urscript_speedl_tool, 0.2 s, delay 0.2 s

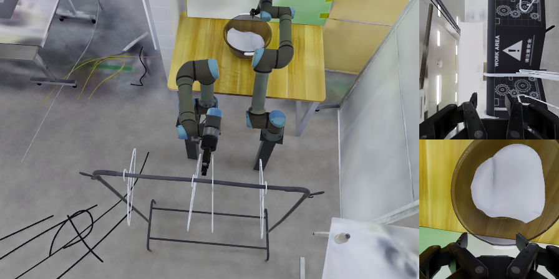R 355 1909 1849, -7 95 30, -99 -4 -11, 88. L -31 1474 495, -17 1 -99, -1 100 1, 54. Camera 2191, 0 91 41, 100 0 0

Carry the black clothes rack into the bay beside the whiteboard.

speedl(in_tool([0.000, 0.000, 0.000, 0.00, 0.00, 0.00]), a=5) # right
rq_move(0) # right
speedl(in_tool([-0.001, 0.002, 0.057, -0.03, -0.01, 0.01]), a=5) # left
rq_move(96) # left
